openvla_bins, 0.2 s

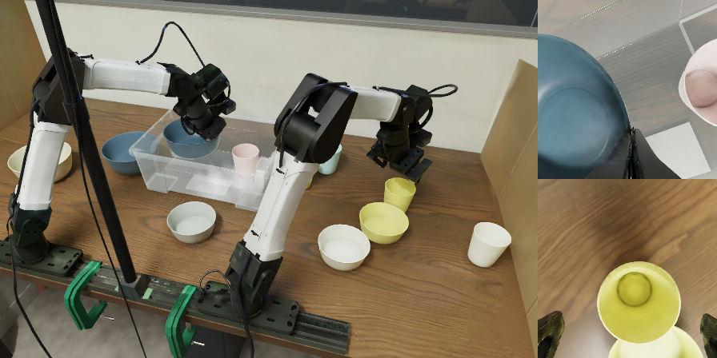R 328 -16 991, 32 55 78, 66 46 -60, 93. L -155 -118 1108, 18 38 91, 78 51 -37, 3. Camera 728, 1 -79 -62

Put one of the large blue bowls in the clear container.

128 128 128 128 128 128 255 128 129 128 128 128 128 0
